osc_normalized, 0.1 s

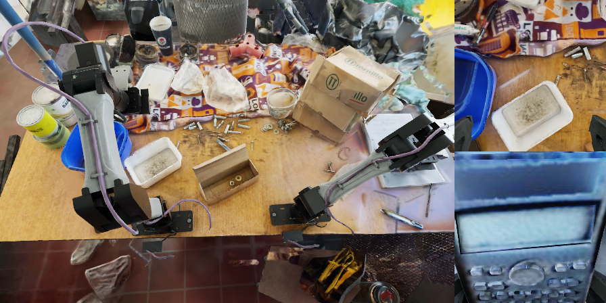R 168 -664 35, 0 2 -100, -100 -1 0, 83. L 279 274 293, 45 -1 -89, 1 -100 2, 90. Camera -179 25 874, 45 -3 -89, -7 -100 0

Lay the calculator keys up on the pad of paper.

[-0.002, 0.002, -0.006, 0.007, 0.007, -0.002, -1.00, 0.000, 0.000, 0.000, 0.000, 0.000, 0.000, -1.00]
